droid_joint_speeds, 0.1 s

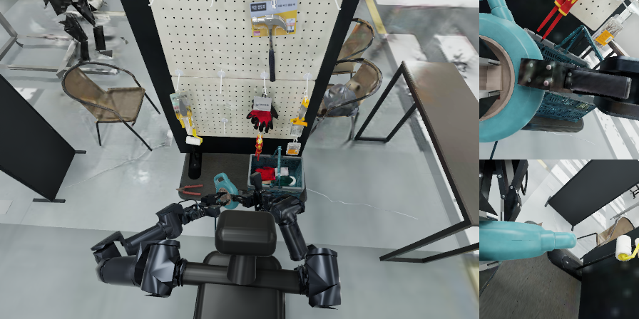R joints -5 -7 21 -118 -32 70 8, 409 48 237, 41 73 -55, 62 -66 -42, 43. L joints -3 57 -44 -117 -4 8 -7, 402 102 213, 61 -68 -41, -73 -27 -63, 26. Camera -101 -5 1374, 53 3 -85, 6 -100 0

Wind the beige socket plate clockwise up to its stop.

[0.00, 0.00, 0.00, 0.00, 0.00, 0.00, 0.00, 1.00, -0.33, 0.15, -0.50, 0.08, -2.03, -0.15, 0.14, 1.00]
